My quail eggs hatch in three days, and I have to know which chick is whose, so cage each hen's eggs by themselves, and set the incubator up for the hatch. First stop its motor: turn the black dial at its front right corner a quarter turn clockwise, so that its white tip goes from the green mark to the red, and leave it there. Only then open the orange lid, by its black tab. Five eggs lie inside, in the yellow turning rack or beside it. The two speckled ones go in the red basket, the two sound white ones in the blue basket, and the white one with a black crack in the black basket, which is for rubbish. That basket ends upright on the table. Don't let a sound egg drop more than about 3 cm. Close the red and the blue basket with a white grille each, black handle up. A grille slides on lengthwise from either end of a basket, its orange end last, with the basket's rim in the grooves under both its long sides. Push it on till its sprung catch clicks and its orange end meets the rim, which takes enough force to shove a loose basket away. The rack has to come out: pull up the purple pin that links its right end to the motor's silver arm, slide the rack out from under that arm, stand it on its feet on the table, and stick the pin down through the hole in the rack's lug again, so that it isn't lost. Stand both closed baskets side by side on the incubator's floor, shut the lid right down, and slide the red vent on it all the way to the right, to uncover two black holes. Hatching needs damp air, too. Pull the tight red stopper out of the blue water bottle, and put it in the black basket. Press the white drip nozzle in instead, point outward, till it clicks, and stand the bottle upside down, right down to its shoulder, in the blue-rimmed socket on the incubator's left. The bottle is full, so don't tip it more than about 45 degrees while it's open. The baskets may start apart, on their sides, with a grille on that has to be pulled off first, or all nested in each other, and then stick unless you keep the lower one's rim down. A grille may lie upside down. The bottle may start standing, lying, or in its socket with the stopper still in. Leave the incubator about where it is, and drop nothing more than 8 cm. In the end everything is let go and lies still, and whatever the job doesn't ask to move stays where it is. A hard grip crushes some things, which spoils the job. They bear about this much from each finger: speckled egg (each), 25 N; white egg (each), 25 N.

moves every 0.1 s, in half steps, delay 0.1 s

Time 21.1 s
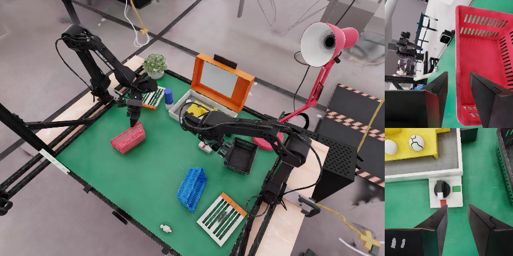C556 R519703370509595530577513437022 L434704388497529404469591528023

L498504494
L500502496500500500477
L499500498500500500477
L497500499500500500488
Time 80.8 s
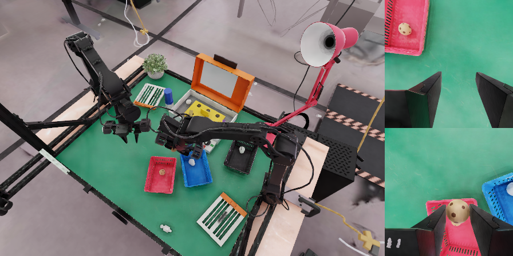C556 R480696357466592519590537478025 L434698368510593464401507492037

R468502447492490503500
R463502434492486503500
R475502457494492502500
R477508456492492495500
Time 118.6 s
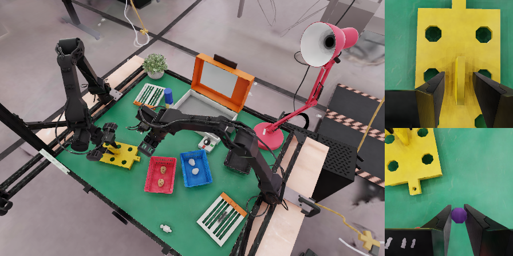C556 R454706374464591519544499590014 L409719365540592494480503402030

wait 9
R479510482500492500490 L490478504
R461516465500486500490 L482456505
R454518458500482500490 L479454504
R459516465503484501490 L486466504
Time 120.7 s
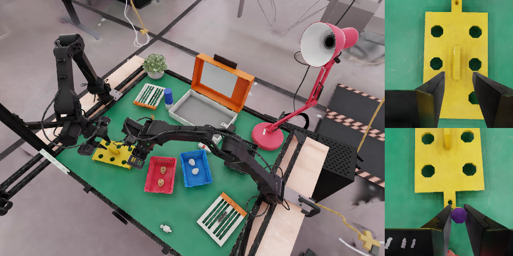C556 R441712362461591514529498596014 L404709366540592495480503402030

R492504495500496500490
R491502494
R493502493
R494500494500498500490
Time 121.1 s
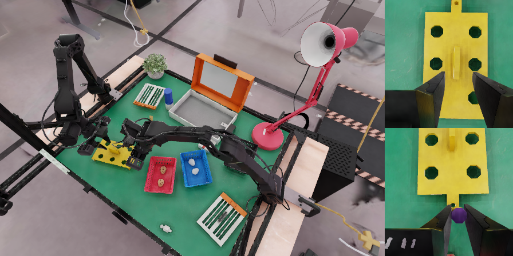C556 R439712361461591513527498596014 L404709366540591494480503402030

R496502498
hold
hold
hold
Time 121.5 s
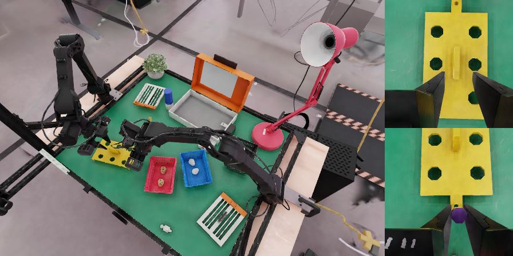C556 R438713360461591512527498596013 L404709366540591494480503402030

hold
R492504503503500508490
R486508504502500515490
R488514500500500512490
R496512500
R500512500
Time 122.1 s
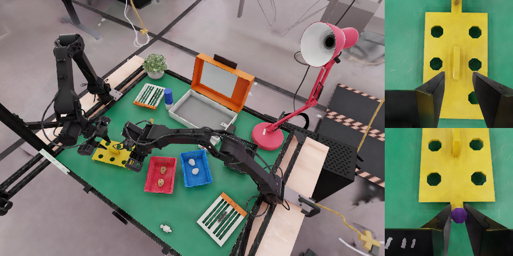C556 R437714361455588513527499596013 L404709366540591494480503402030

R500514500
R500512500
R501512497
R500510500
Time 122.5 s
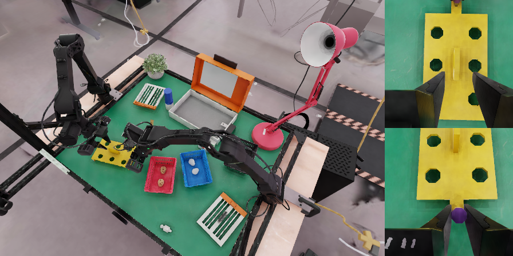C556 R437717361455588513527499596013 L404709366540591494480503402030

R500512500
R498510501
R499506498
hold
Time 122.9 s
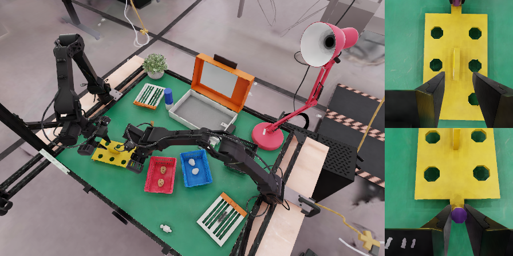C556 R437718361455588513527499596013 L404709366540591494480503402030

hold
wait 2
R500500500502500499518
R500500500500500500518
R500500500500500500515
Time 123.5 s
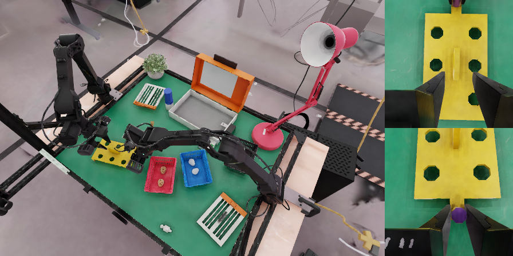C556 R437719361455588513527499596015 L404709366540591494480503402030

hold
hold
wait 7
R511484498 L510490505486498497500
R521468496 L521478510470494493500
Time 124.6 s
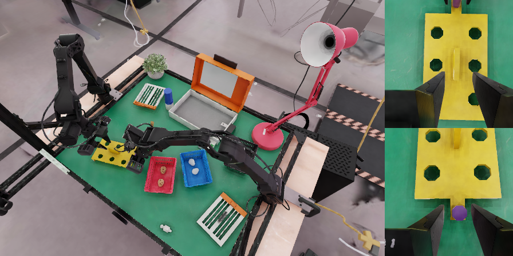C556 R437718360455588513527499596030 L405708366540591493480501402030

R523464495 L531476523463488490500
R521466496 L536476531464484492500
R514482496 L544484543476480496500
R506494498 L547492551486478500500
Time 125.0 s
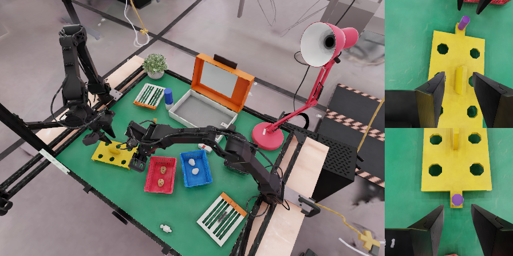C556 R441712360455588513527499596030 L411703370546585477489480403030

L548496557492476503500
L531498537496484500500
L529500538499486503500
L534502550502482506500
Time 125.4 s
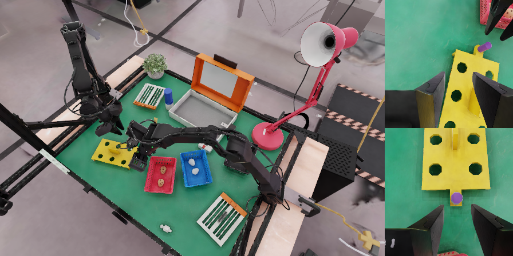C556 R441711360455588513527499596030 L420702379549584478502474403030

L546502561500474507500
L530502543500484504500
L525502543500484504500
L528502556502478506500
